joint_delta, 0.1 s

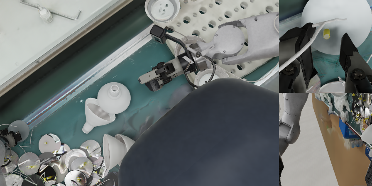R joints -11 -14 -23 -120 55 -20 18, 308 -82 257, 27 94 -20, -3 -21 -98, 93. L joints 47 -46 -40 -68 33 -7 -56, 474 357 28, 24 -10 -97, -35 -94 1, 24. Camera 190 25 1049, 13 -10 -99, -62 -78 0

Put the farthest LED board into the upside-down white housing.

R500500500500500500500501 L497490503518505495507501
